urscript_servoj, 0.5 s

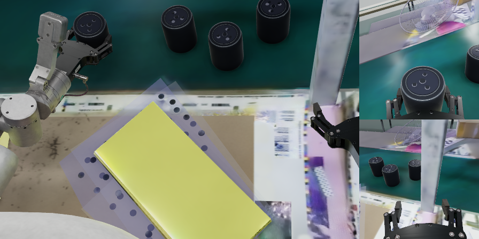R joints -41 13 30 -123 20 11 34, 363 -328 183, 94 25 -24, 27 -96 2, 71. L joints -10 16 22 -81 -9 10 1, 596 143 100, 94 -25 -25, -29 -94 -16, 70. Camera -19 -197 832, 48 16 -86, 6 -99 -15
servoj([-0.7192, 0.2203, 0.5287, -2.1520, 0.3508, 0.1923, 0.5865]) # right
rq_move(0) # right
servoj([-0.1796, 0.2721, 0.3761, -1.4068, -0.1649, 0.1666, 0.0216]) # left
rq_move(2) # left

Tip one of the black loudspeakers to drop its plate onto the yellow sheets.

servoj([-0.0084, 0.4008, 0.4531, -1.6312, -0.0247, 0.1849, 0.0722]) # left
rq_move(150) # left
